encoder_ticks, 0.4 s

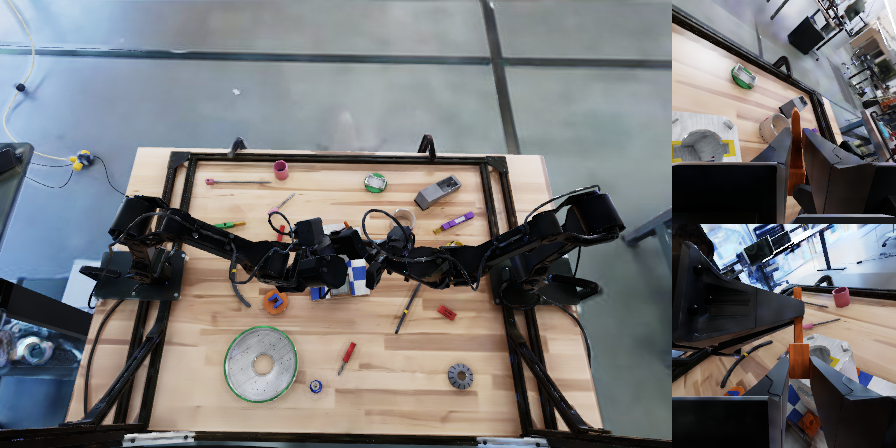R joints 11 88 33 37 37 36, 32 -52 166, 47 84 -27, 74 -54 -40, 13. L joints -10 108 74 -7 -56 -85, 57 -21 190, 74 -55 -38, -17 -70 69, 8. Camera -314 6 1024, 42 0 -91, 1 -100 1
2171,3047,2418,2465,2473,2456,13,1937,3276,2887,1971,1406,1086,8

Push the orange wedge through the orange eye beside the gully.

2171,3047,2418,2465,2471,2456,0,1938,3276,2887,1972,1406,1086,22
